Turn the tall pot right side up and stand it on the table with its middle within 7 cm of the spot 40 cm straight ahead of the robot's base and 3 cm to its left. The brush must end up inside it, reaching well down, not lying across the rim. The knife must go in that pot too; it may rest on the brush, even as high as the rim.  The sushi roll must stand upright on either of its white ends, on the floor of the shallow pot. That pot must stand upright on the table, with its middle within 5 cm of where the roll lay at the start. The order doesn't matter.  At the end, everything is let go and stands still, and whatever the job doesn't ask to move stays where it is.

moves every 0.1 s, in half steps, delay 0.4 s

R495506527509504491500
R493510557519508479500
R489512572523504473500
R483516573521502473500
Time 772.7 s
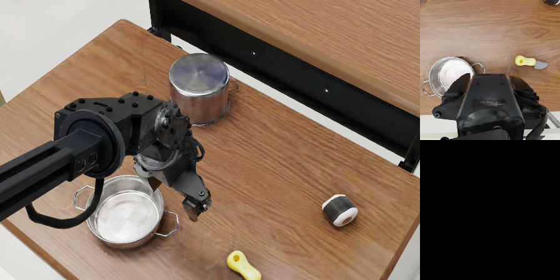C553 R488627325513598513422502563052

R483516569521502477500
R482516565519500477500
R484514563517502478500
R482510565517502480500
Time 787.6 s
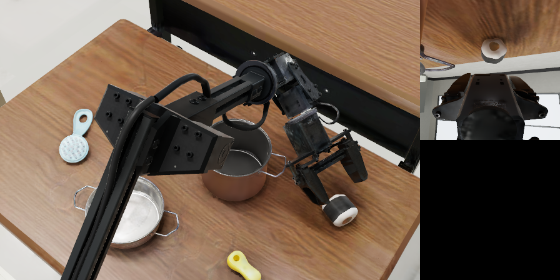C553 R539640333545555430415502447051

hold
hold
hold
R498516502500494502500
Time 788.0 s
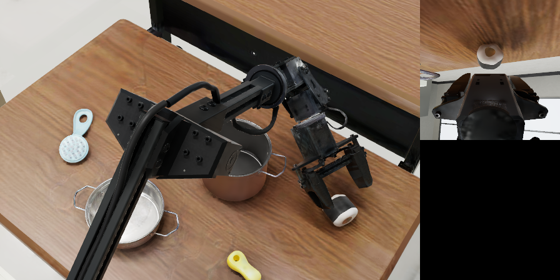C553 R540642333542557430414502450051

R499532504500492502500
R499538504498494502500
R498538500
R498536500
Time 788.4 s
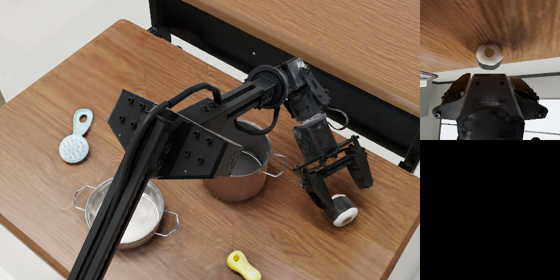C553 R540643333542558430414501449051

R498534502
R498520502500500500494
R498508502500500500494
R499502504500498498488
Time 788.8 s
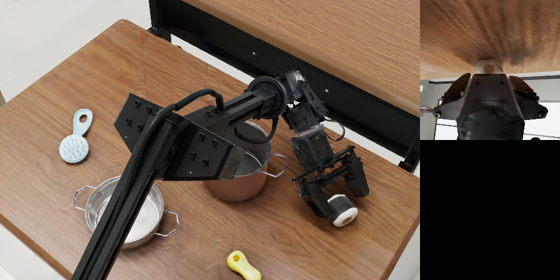C553 R540650333543558430415499447051

R498502502500498498488
R500500502500500500488
R500500502500500500488
R500502502500500500488
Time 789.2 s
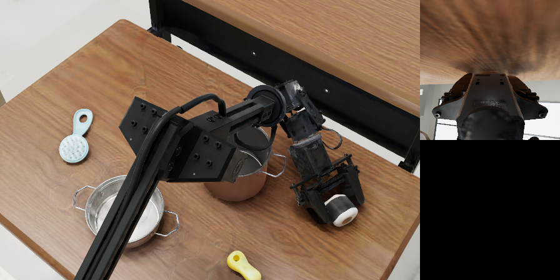C553 R540652333542557430415498447043

R498502500500500500488
R500500500500500500494
R500500500500500500494
R500476500500500500494
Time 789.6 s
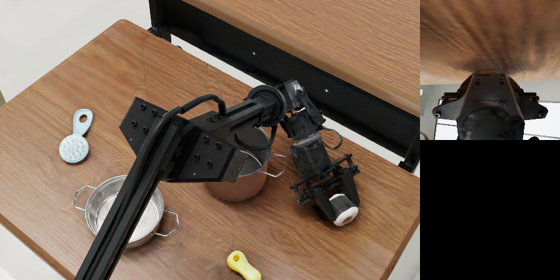C553 R540652333542557430415499447030

R500452500500500500504
R500440500
R500430500
R500456500
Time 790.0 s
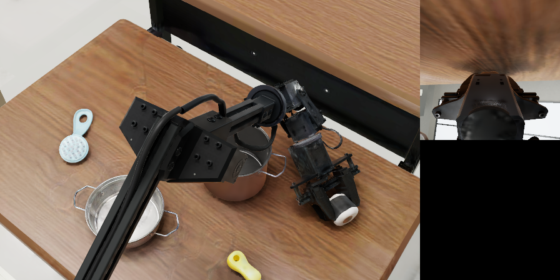C553 R541652333542558430415499447030

R500482498
R500494498
R500496498
R499496496
